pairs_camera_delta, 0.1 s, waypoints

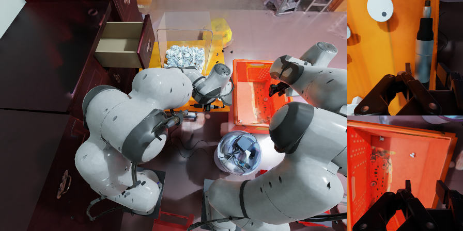R 587 -121 865, 6 38 92, -100 4 6, 48. L 190 -55 905, 0 37 93, -13 92 -37, 50. Camera 845, -7 -38 -92

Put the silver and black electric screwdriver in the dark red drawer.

R: rotation rx=+0.1 ry=+0.1 rz=-0.1 | L: position x=+1 y=+0 z=+2 rotation rx=+0.1 ry=+0.0 rz=+0.0 grip=-38
